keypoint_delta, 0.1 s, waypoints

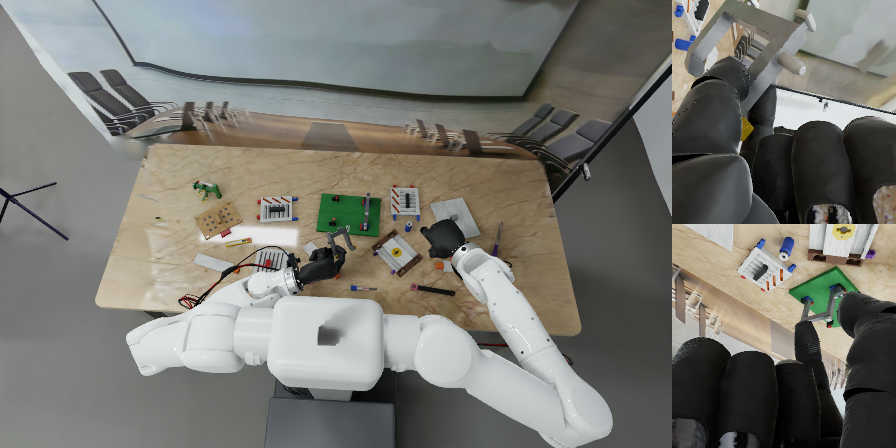R 263 1068 501, -44 89 11, 12 18 -98, 27, tips 7 -128 188, 10 -164 189, -3 -130 114, 11 -124 105, 25 -126 96. L -9 1112 502, 41 49 77, 78 -62 -2, 10, tips -8 146 197, -10 154 183, -25 138 99, -4 131 97, 12 130 94. Camera 1308, -1 88 47, 100 1 0

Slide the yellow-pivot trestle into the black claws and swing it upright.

R499501500500498504501500496t501499499i500500500 L508523483481471523496456526t500500500i500500500
